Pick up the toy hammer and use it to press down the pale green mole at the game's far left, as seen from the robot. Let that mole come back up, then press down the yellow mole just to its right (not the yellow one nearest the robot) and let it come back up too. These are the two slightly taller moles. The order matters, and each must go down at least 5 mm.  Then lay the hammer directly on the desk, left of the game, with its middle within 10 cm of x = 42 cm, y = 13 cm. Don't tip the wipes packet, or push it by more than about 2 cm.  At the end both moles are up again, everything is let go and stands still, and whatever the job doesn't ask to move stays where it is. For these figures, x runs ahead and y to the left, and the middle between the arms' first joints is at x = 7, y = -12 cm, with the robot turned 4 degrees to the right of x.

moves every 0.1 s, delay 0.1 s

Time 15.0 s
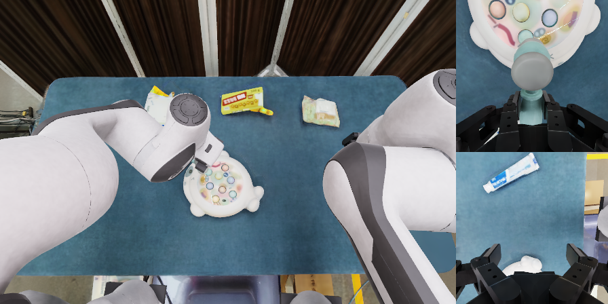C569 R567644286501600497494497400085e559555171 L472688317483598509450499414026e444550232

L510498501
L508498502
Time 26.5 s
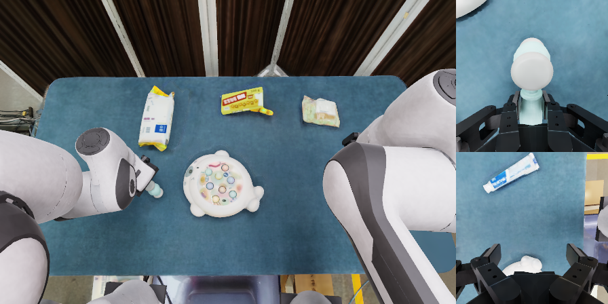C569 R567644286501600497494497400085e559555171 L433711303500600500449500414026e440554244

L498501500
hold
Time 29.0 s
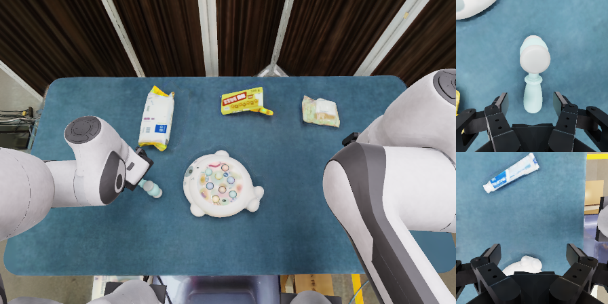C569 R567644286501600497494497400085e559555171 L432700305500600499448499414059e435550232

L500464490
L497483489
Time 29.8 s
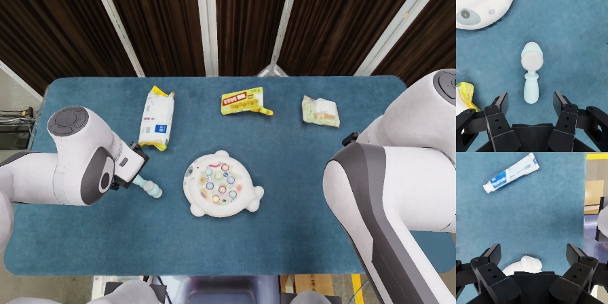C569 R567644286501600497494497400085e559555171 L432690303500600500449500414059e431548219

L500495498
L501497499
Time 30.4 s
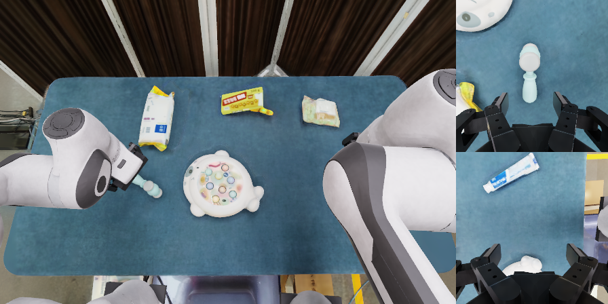C569 R567644286501600497494497400085e559555171 L432688302501600501449501414059e430548216

L499502501
L499502501
L499502501
L499502501
L499502501
L500502501
L500502501
L500502501
L500502501
L500502501
L500502502
L500502502
L500501502
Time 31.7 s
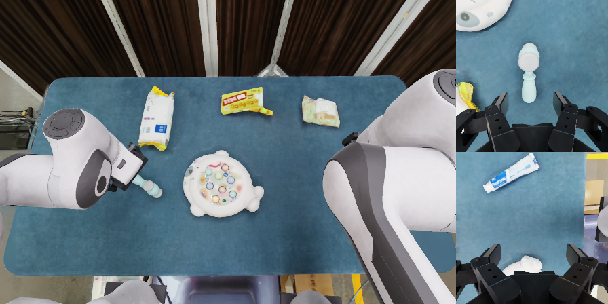C569 R567644286501600497494497400085e559555171 L432688302500600500449500414059e430548216

L500500503
L500499503
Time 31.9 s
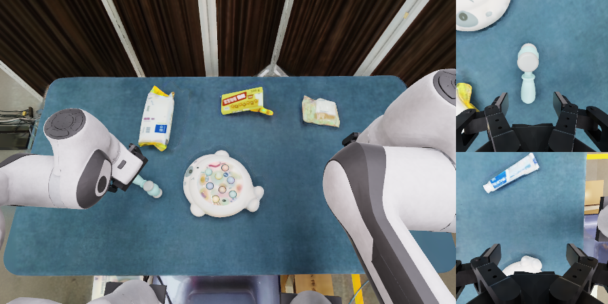C569 R567644286501600497494497400085e559555171 L432689302500600500449500414059e430548216

done
